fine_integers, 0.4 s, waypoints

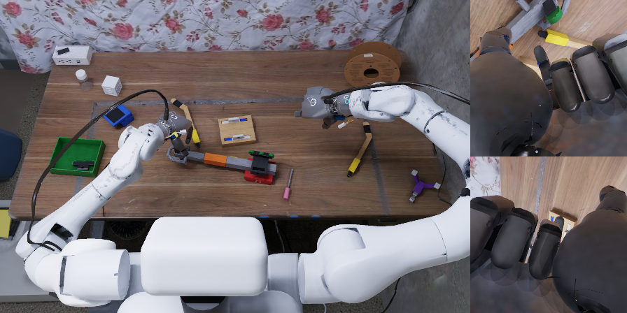R 539 -274 255, 43 -25 -87, -55 -84 -3, 58, tips -61 -129 237, -58 -198 237, -23 -145 131, -4 -146 130, 13 -153 123. L 502 128 136, -12 2 -99, 99 0 -12, 35, tips -61 150 218, -62 194 217, -29 158 121, -10 158 117, 5 162 110. Camera -166 -42 1252, 50 1 -87, 1 -100 0
53891,-27417,25497,27985,-8429,7546,5787,-6067,-12867,23685,-5820,-19804,23722,-2348,-14499,13141,-354,-14598,13008,1289,-15309,12316,50232,12809,13556,-21548,-21467,1082,3462,-6128,15028,21845,-6153,19410,21744,-2855,15795,12095,-1028,15817,11720,463,16234,11006

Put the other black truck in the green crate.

53882,-27422,25492,27982,-8409,7555,6042,-6040,-12940,23684,-5815,-19792,23722,-2349,-14501,13139,-354,-14598,13008,1286,-15315,12311,50105,4812,13462,-22161,-21496,725,3771,-6128,15028,21845,-6153,19410,21744,-2855,15795,12095,-1029,15820,11715,462,16235,11005
